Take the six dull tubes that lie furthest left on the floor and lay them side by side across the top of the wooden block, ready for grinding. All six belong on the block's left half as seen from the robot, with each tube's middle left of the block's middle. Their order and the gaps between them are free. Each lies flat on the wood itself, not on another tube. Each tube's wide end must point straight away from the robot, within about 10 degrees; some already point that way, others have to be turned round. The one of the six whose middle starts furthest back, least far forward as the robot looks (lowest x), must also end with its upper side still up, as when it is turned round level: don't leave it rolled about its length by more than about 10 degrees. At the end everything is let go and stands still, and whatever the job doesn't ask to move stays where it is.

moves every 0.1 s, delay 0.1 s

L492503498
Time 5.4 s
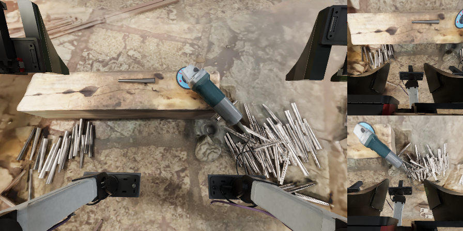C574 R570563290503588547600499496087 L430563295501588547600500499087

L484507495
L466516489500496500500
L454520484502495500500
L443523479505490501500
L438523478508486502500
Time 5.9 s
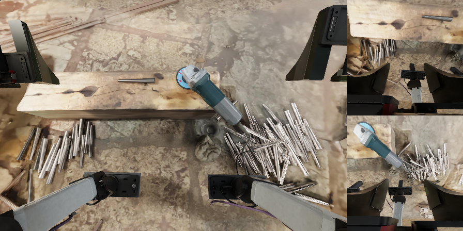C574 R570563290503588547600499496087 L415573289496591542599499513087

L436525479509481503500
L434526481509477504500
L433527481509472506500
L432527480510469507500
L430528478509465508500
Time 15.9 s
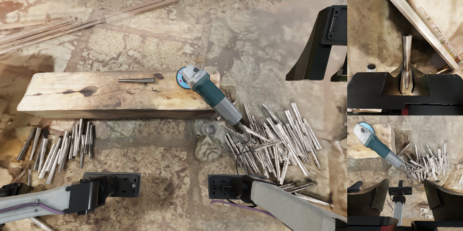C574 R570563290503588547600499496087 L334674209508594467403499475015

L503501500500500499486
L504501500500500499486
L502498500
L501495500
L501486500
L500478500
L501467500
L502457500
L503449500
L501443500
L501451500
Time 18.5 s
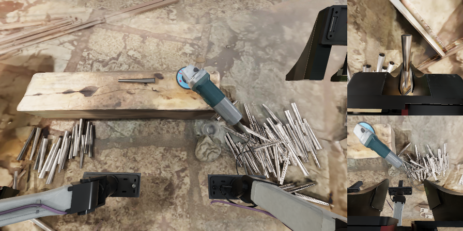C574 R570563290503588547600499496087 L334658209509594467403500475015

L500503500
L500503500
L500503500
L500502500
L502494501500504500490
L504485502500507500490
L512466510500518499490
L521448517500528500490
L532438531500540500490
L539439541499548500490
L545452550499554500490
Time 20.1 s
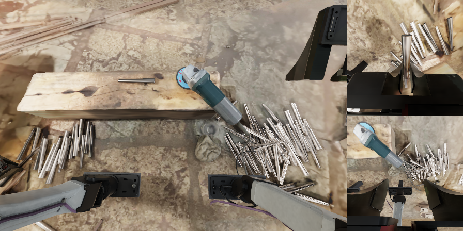C574 R570563290503588547600499496087 L364627241478594476432503573015

L536488556502560503490
L536490557502559503490
L536492558502559503490
L537494559503559503490
L538496560503558502490
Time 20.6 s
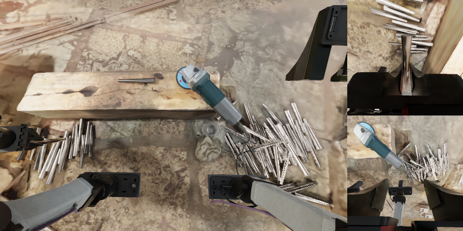C574 R570563290503588547600499496087 L383622264469595498502503600015

L539497561504558502490
L540498564505558502490
L540497567506558503490
L541498572506558502490
L541499578507558502490
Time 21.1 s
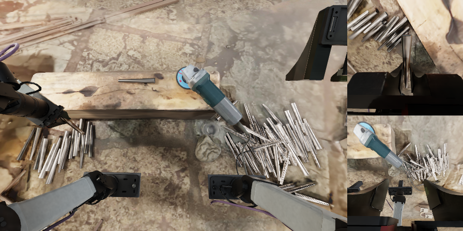C574 R570563290503588547600499496087 L404621285477596518570503572015

L542503582507556501490
L545506581507554501490
L542510577507548500490
L540514573507542500490
L524521552507529500490
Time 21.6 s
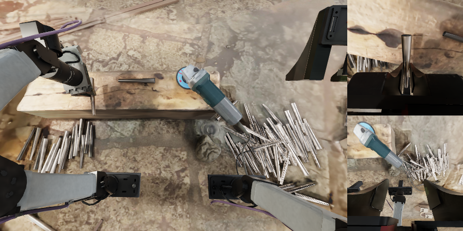C574 R570563290503588547600499496087 L423623312495596528599501514015

L511527534507518500490
L501525520507509499490
L498524516506505499490
L499520512505503499490
L498516511504503499490
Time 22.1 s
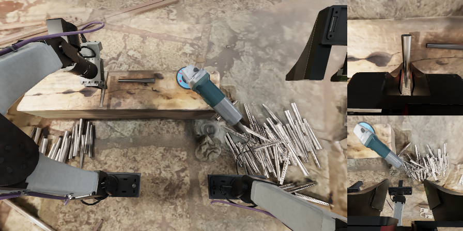C574 R570563290503588547600499496087 L427629318500595531600500500015

L498512510504502499490
L498511510504502499490
L498511509504502499490
L499511509504502499490
L498510507503501499490
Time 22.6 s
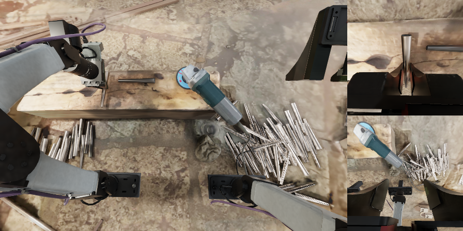C574 R570563290503588547600499496087 L427631319500595532600500498015

L498506506
L498501506
L498499504
hold
hold
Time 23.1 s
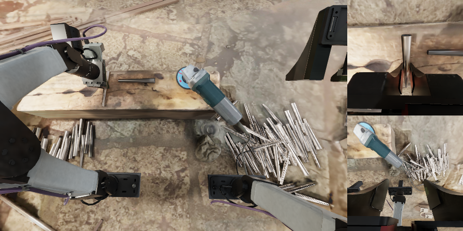C574 R570563290503588547600499496087 L427632321501594535600499498015

hold
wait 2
L500499499500500500518
L499497500500500500518
L499496500500500500516
L500495500
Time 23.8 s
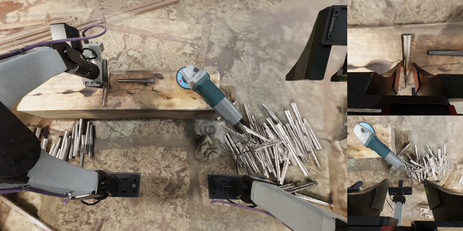C574 R570563290503588547600499496087 L426632321501594535600499498032

L500493500
L500490500
L500483500
L500476500
L499458500500498500500
L498442498499495500500
L477444479499481500500
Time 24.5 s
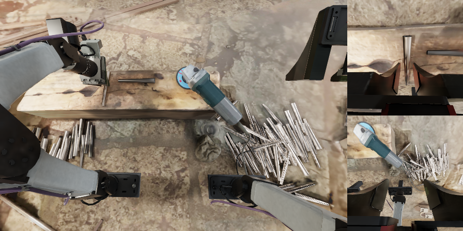C574 R570563290503588547600499496087 L426627323501594535600500498032

L455452459498468500500
L436471439495454499500
L430488432493447499500
L434502432491443498500
L438506436492441497500
